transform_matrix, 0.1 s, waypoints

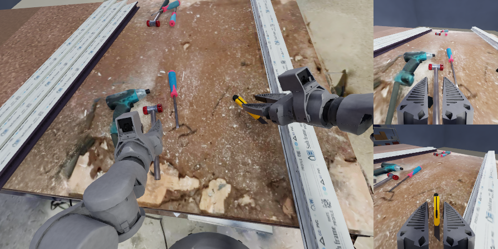R 711 -85 57, 58 50 -64, 66 -75 0, 49. L 600 243 60, 76 22 -61, 28 -96 1, 50. Camera 327 24 537, 50 17 -85, 13 -98 -12
right matrix: 0.486 0.656 0.578 0.711 0.420 -0.755 0.504 -0.085 0.766 -0.002 -0.642 0.057; gripper: 0.049
left matrix: 0.581 0.281 0.764 0.600 0.175 -0.960 0.220 0.243 0.795 0.007 -0.607 0.060; gripper: 0.050

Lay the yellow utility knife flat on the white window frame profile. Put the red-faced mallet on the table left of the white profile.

right matrix: 0.476 0.648 0.594 0.716 0.409 -0.762 0.502 -0.080 0.778 0.004 -0.628 0.057
left matrix: 0.577 0.280 0.767 0.604 0.169 -0.960 0.224 0.247 0.799 0.000 -0.601 0.059; gripper: 0.049
